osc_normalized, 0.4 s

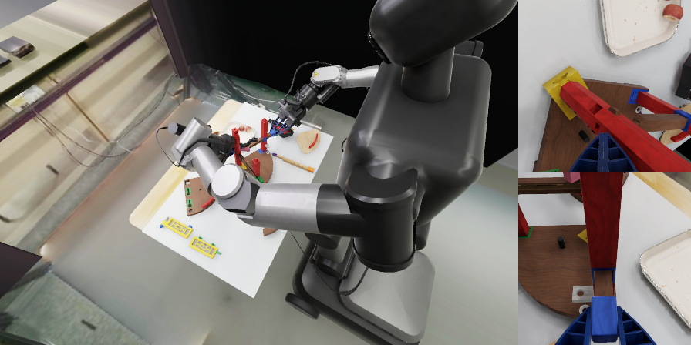R 371 -194 108, 38 77 -52, 89 -45 0, 18. L 459 -3 139, -7 -56 -82, -6 -82 57, 0. Camera 104 436 910, 24 -45 -86, -88 -47 0

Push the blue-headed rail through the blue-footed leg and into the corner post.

[0.030, 0.055, 0.000, 0.000, 0.000, 0.000, 1.00, 0.000, 0.000, 0.000, 0.000, 0.000, 0.000, 1.00]
